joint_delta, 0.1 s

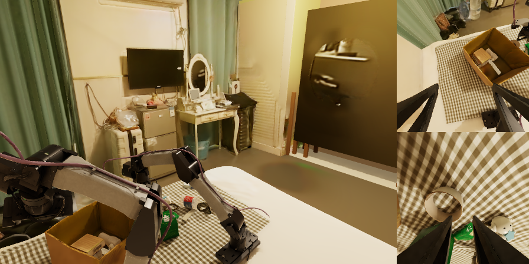R joints 19 137 121 -75 0 -21, 437 -82 67, -2 -1 -100, 64 -77 -1, 33. L joints 45 73 100 -88 30 54, 230 340 361, 65 -6 -76, -25 -96 -13, 90. Camera -439 409 772, 68 -66 -32, -69 -72 0

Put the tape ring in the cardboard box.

R500497491509500501499 L500500500500500500501
